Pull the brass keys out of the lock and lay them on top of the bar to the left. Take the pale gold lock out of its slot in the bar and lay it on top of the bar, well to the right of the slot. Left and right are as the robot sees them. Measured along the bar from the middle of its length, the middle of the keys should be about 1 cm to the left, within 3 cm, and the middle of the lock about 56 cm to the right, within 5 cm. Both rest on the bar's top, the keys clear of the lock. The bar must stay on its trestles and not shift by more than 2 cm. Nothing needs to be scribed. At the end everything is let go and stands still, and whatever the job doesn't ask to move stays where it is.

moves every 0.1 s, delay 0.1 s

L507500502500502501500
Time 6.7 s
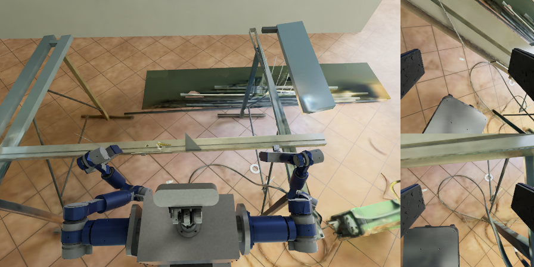C557 R587755380496587550600505500086e611753326 L387754374497585552580471552087e422750325

R500497501 L515502502499503501500
R500497501 L530503507497507503494
L543504511497510505494e531496486
L550504512497511505493e534495483
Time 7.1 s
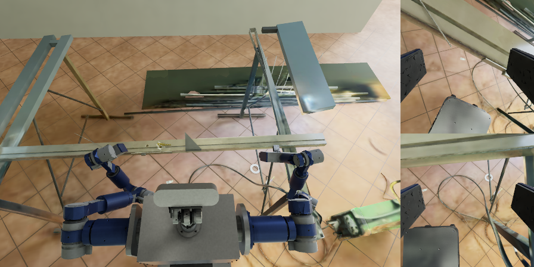C557 R587755380496587550600505500086e611753326 L398754379497586551587477544081e427749323

L552504512496512505495
L552504513497512506493
L552504513497512506494
L552504513496512506493
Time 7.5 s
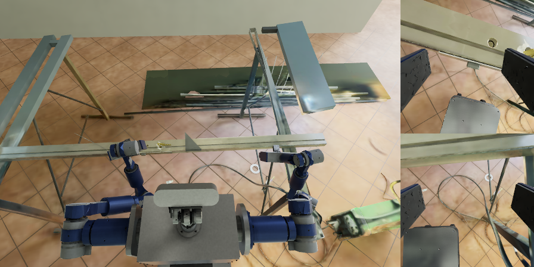C557 R587755380496587550600505500086e611753326 L419755386497588547595488528071e437748319

Re500500500 L530503506498507503495e505497499
L530503506498507503500
Re500500500 L522503504498505502495e500498502
L529502506498506502495
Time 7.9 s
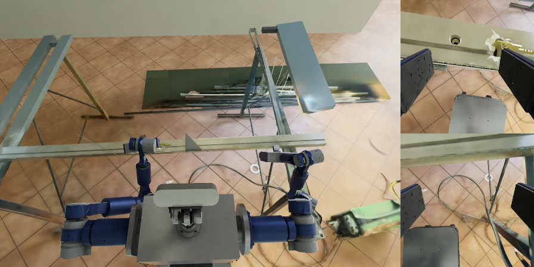C557 R587755380496587550600505500086e611753326 L433756390498589545598493516063e440746318

Re500500500 L519502504498504502500e500497504
L527501506498506503500
L526502506498506503500
L522501504498505502500
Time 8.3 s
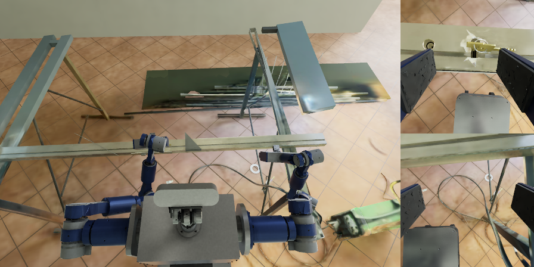C557 R587755380496587550600505500086e611753326 L443756394497590544600499508062e441745320

L510501501
L503501499
L501501498
L501501498
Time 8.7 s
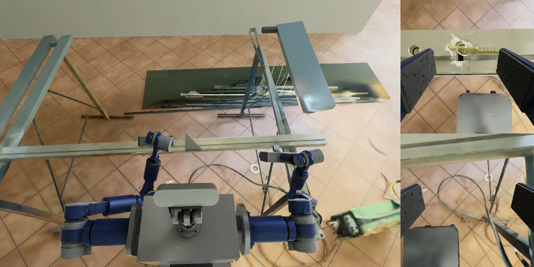C557 R587755380496587550600505500086e611753326 L445756394497591542600500507062e442743320

L500501498
L500501498
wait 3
L500505502
L499509506
L497514511500499500493
L496519513500499500493
L498517509
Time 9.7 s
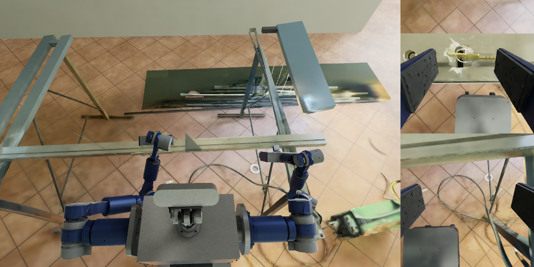C557 R587755380496587550600505500086e611753326 L444761399497590543600499507055e441745320

L499513504
L500508502
L500506501
L500504500500500500460
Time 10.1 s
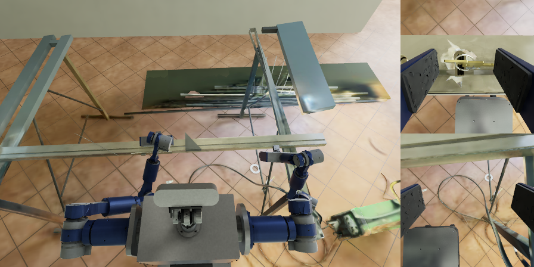C557 R587755380496587550600505500086e611753326 L444765400497590543600500507055e439746319

L500502500500500500460
L500501500500500500461
L500501500500500500461
L500500500500500500461
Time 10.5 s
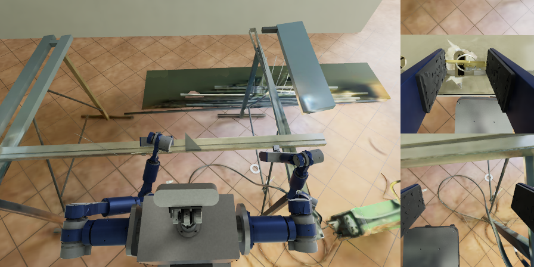C557 R587755380496587550600505500086e611753326 L444765400497590543600500508040e439746319

hold
L500497500
L500494500
L500487500
L500481500
L500477500
